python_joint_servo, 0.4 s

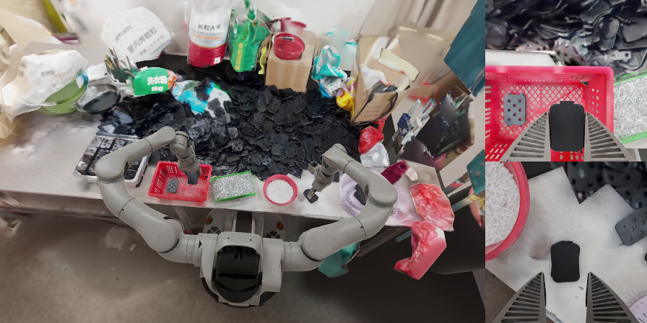R joints 19 -67 -120 -101 73 -71 18, 452 -378 63, 1 0 -100, 62 -79 0, 67. L joints -32 62 130 -102 -156 50 53, 481 285 135, 10 -1 -99, -2 -100 0, 53. Camera -196 -19 1346, 54 3 -84, 7 -100 1
right.servo_j([0.338, -1.173, -2.092, -1.761, 1.273, -1.236, 0.311])
right.gripper.move(0.067)
left.servo_j([-0.562, 1.087, 2.269, -1.777, -2.718, 0.865, 0.921])
left.gripper.move(0.053)

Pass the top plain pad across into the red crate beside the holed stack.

right.servo_j([0.293, -1.140, -2.140, -1.715, 1.308, -1.158, 0.266])
right.gripper.move(0.068)
left.servo_j([-0.358, 0.924, 2.260, -1.547, -2.646, 0.890, 0.766])
left.gripper.move(0.050)
